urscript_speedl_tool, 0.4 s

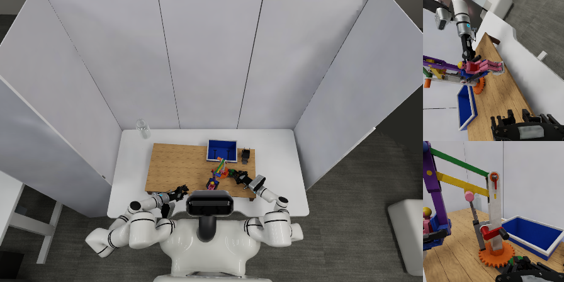R 166 1382 551, -66 34 67, 71 0 71, 12. L -119 1367 432, 69 57 45, -30 79 -53, 22. Camera 1510, 2 87 48, 100 -2 0

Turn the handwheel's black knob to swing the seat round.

speedl(in_tool([0.000, 0.011, 0.003, 0.00, 0.00, 0.00]), a=5) # right
rq_move(255) # right
speedl(in_tool([0.000, 0.000, 0.000, 0.00, 0.00, 0.00]), a=5) # left
rq_move(165) # left
